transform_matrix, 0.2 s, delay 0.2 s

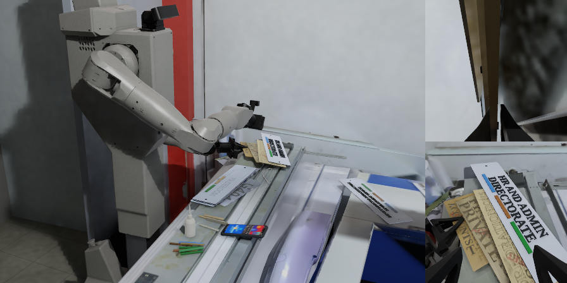R 390 482 203, 7 83 -55, 100 -9 -1, 69. L 300 622 24, 79 60 -13, -12 -6 -99, 7. Camera 936 -1583 896, -33 88 -34, 94 35 0
right matrix: 0.056 0.996 0.074 0.390 0.549 -0.093 0.831 0.482 0.834 -0.006 -0.551 0.203; gripper: 0.069
left matrix: 0.603 -0.120 0.788 0.300 -0.797 -0.059 0.601 0.622 -0.026 -0.991 -0.131 0.024; gripper: 0.007

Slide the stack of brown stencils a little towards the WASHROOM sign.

right gripper: 0.070
left matrix: 0.634 -0.120 0.764 0.307 -0.773 -0.061 0.631 0.613 -0.029 -0.991 -0.132 0.025; gripper: 0.000
